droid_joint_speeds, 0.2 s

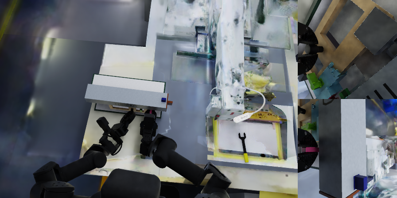R joints -25 -24 63 -106 -59 15 -70, 491 -26 169, 85 -3 -53, -3 -100 0, 10. L joints -17 35 -64 -86 88 -25 9, 499 84 84, 86 -38 -34, -2 -70 71, 20. Camera 62 -41 1441, 37 2 -93, 9 -100 1

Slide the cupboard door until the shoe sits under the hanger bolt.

[0.01, -0.03, -0.01, -0.02, -0.01, 0.00, 0.01, 1.00, 0.01, 0.01, 0.00, -0.01, -0.01, -0.01, 0.01, 1.00]
